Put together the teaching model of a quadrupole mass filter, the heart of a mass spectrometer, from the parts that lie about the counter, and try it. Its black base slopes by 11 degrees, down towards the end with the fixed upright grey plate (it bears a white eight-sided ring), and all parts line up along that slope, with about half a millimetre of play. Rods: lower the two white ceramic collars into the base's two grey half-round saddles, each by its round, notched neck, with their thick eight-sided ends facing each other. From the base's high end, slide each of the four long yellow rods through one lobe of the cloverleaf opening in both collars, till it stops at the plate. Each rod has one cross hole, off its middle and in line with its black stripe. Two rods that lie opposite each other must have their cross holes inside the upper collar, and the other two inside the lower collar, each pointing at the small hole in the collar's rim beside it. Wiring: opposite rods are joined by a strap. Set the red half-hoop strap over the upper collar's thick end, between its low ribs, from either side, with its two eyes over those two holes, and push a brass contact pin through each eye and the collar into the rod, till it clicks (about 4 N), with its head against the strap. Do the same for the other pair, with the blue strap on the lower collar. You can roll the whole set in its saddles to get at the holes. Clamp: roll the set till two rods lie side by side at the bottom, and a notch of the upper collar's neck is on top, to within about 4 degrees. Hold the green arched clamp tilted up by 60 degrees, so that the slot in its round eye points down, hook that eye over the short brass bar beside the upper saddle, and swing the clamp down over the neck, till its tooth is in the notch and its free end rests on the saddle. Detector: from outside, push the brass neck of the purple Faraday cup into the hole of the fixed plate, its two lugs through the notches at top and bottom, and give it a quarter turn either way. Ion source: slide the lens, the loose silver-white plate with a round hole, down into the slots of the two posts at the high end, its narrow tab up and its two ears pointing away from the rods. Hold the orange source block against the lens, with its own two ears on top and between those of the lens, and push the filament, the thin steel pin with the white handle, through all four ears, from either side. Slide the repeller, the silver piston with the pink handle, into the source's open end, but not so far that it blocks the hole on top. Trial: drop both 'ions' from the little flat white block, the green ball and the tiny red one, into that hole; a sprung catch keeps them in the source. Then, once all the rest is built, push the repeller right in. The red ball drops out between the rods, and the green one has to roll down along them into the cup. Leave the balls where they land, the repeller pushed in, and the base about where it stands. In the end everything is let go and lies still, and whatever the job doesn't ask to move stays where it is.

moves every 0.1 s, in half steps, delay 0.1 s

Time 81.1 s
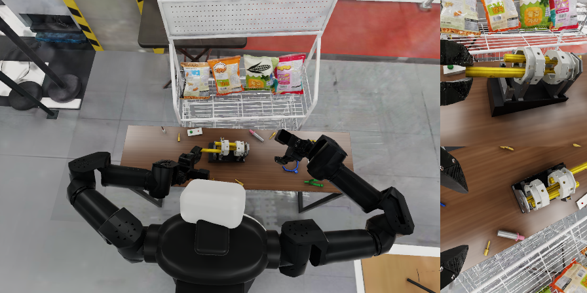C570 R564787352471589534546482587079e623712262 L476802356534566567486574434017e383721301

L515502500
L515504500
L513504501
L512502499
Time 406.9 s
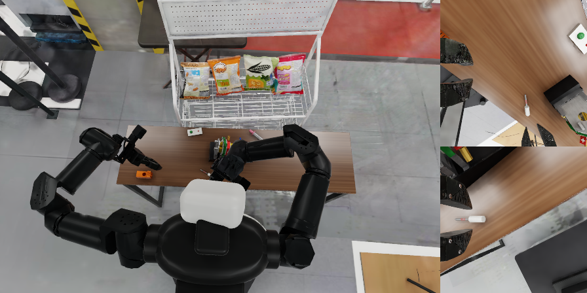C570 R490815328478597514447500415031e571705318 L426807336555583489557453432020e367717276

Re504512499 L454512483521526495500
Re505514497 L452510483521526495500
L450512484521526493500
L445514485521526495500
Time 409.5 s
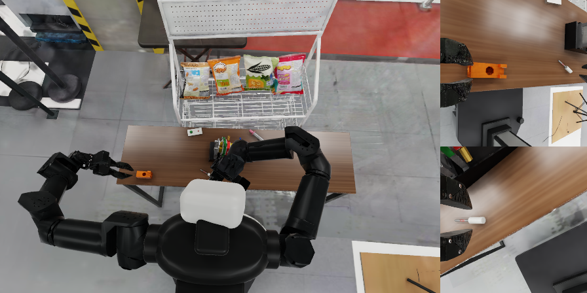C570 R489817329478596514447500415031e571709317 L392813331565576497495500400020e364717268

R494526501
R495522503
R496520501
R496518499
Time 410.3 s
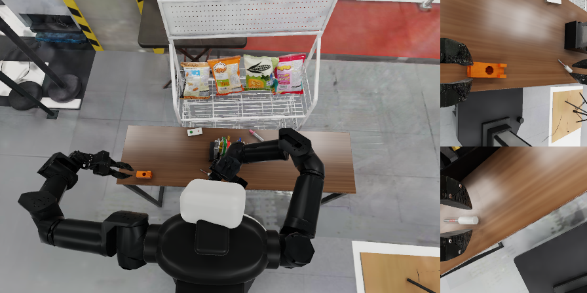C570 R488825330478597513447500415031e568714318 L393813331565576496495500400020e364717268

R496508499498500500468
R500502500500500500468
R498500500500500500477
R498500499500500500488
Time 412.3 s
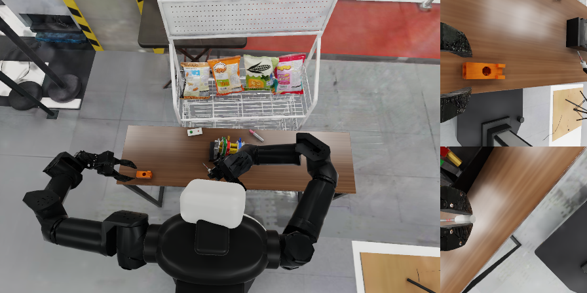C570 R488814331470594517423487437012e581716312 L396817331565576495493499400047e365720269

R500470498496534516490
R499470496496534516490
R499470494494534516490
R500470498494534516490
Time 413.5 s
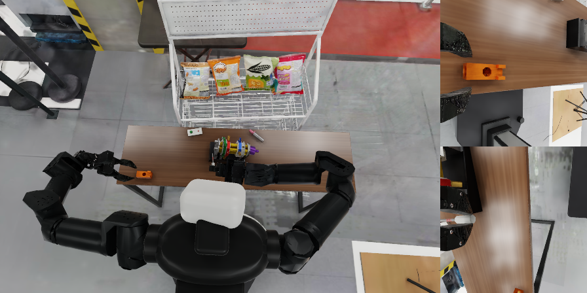C570 R490798333461586532409460498012e598724299 L395817332565576495494499400047e365720269

R504486501498512507490
R502484501497510505490
R502484501499510504490
R502490501501506504490
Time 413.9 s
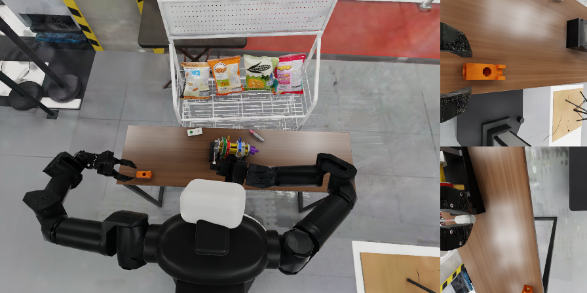C570 R490795334461586534410456506012e600724297 L395817332565576495494499400047e365720269

R500496498
R498496500
R498496500
R498496500
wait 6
L510514499
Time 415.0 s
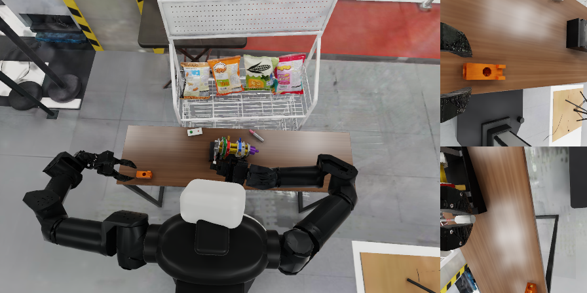C570 R491795334460585534411455507012e600725297 L395817332565576495494499400047e366720269

L518526499500500502500
L524528496
L523522494
L519518495
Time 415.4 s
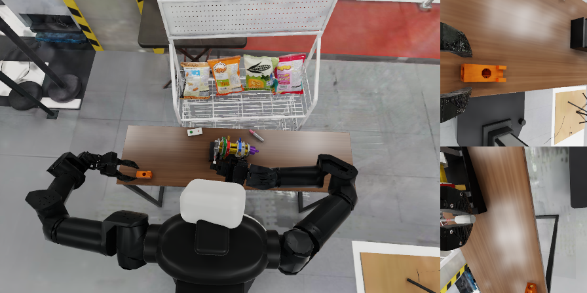C570 R491795334460585534411455507012e600725297 L398821332564577496495500400047e366721270

L517516496
L516514496
L514510497
L514510497
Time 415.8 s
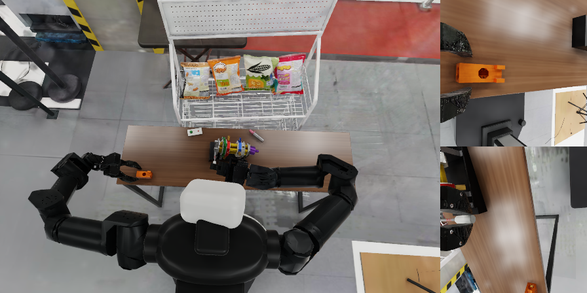C570 R491795334460585535411455507012e600725297 L400824332564577496494499400047e367723270

L514510497
L515512494
L513508495
L509504496500502500460
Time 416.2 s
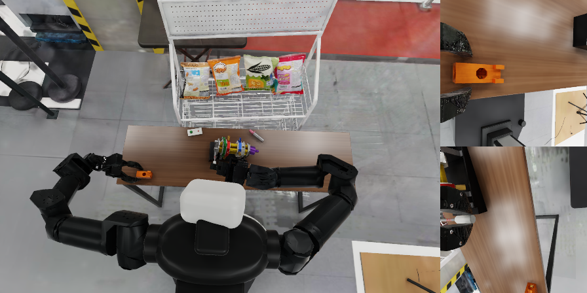C570 R491795334460585535411455507012e600725297 L401826332564577496495499400047e367724270

L506502499500502500460
L503502497500502500462
L503500497500500500472
L503500497498500500471
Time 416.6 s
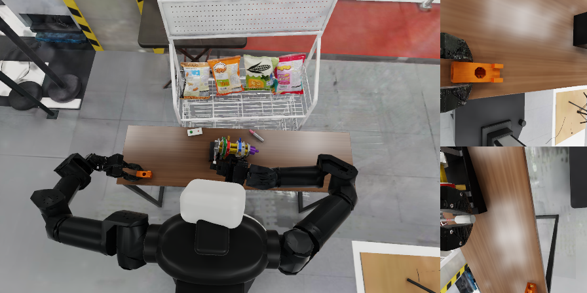C570 R491795334460585535411455507012e600725297 L402826332564577496494500400030e367724270

L503500497498502499471
L503502497
hold
hold
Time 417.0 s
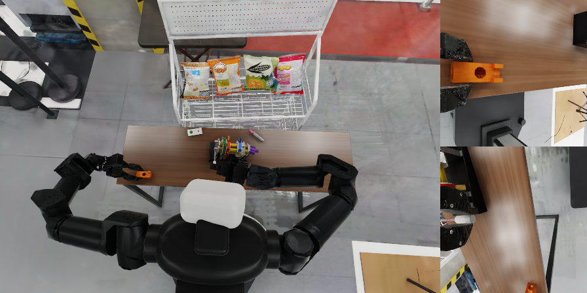C570 R491795334460585535411455507012e600725297 L402826331564577495494499400030e367724270

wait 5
L506476500
L509450502
L537434517503500503490
L565436529
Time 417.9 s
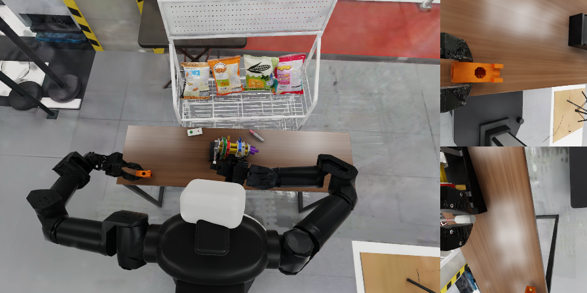C570 R491795334460585535411455507012e600725297 L403821332563578495495498400030e366720269

L585446528502504501490
L575462528503504503490
L569472528
L571474529503502503490
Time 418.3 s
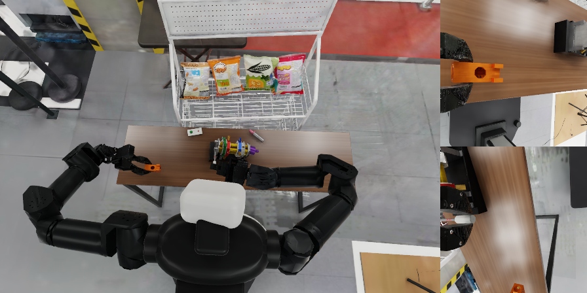C570 R491795334460585535411455507012e600725297 L416813337560580495495498400030e364715269

L575478528
L579476527502504501490
L575482528503502503490
L580480529503502503490
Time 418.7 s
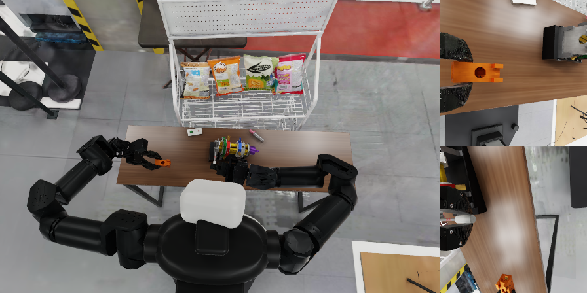C570 R491795334460585535411455507012e600725297 L429810342557582496496498400030e366717272

L577480528503504503490
L577480528503504503490
L577482528
L577482528502502501490e530538536
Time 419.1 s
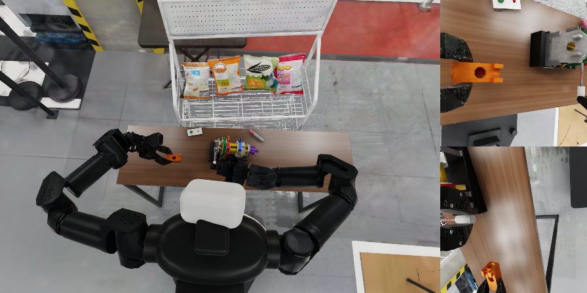C570 R491795334460585535411455507012e600725297 L442808348553584496496498400030e369722279

L575484528503502503490e532540537
L581482527502502501490
L578484524502504501490
L577482526502504501490
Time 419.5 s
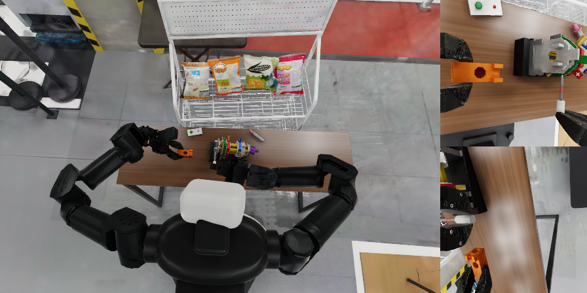C570 R491795334460585535411455507012e600725297 L457806354550586497496499400030e377729288

L574484523500502502490
L565486521
L546488517502502501490
L534490514
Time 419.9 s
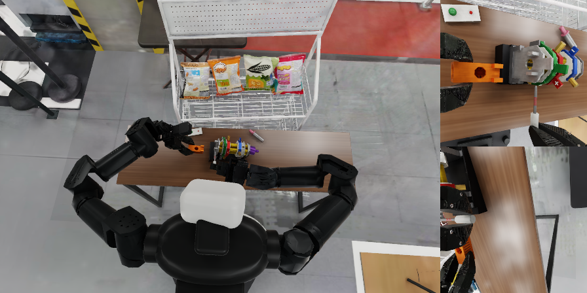C570 R491795334460585535411455507012e600725297 L467804358549587497496499400030e383732295

L532490513
L529492509
L524494506500502502490
L520494505
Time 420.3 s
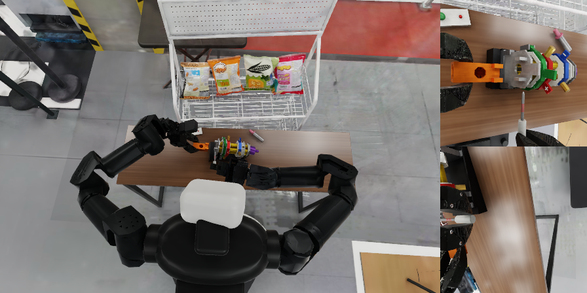C570 R491795334460585535411455507012e600725297 L473803360548588497496499400030e387733299

L520494505
L516494506
L516494504
L516494506
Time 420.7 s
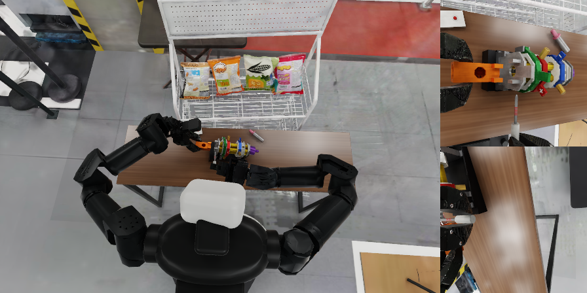C570 R491795334460585535411455507012e600725297 L475802361547588497496499400030e390733301

L511496503
L506498500
L504498499
L504498499
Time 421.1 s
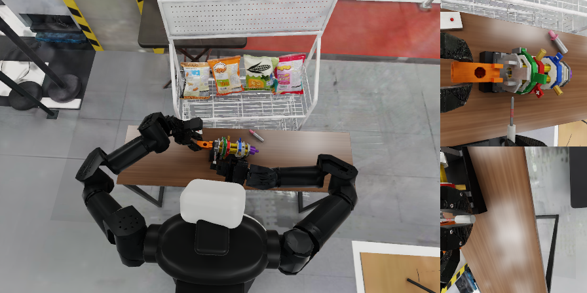C570 R491795334460585535411455507012e600725297 L477801361548588497495499400030e391733302

L504498499
L504498499
L504498499
L504498499
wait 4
L504500501
L506500500
L506502500
L504504501499498502490
L504504501
